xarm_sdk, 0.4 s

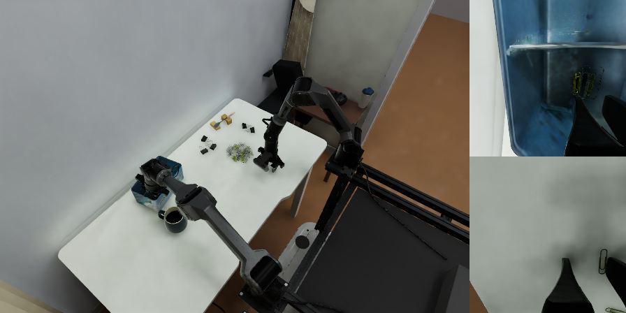R 276 -210 14, -5 -1 -100, 98 -18 -4, 42. L 582 228 67, 27 -4 -96, -95 -20 -25, 25. Camera -98 575 1120, 38 -51 -77, -80 -60 0
right.set_servo_cartesian([276.3, -210.1, 13.6, -177.5, 1.3, 79.9])
right.set_gripper_position(360)
left.set_servo_cartesian([582.0, 228.3, 66.9, -165.2, -5.1, -79.3])
left.set_gripper_position(210)

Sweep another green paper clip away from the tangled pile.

right.set_servo_cartesian([262.0, -197.2, 12.9, -177.3, 3.7, 54.7])
right.set_gripper_position(357)
left.set_servo_cartesian([577.8, 228.5, 113.8, -165.6, -4.6, -79.4])
left.set_gripper_position(222)
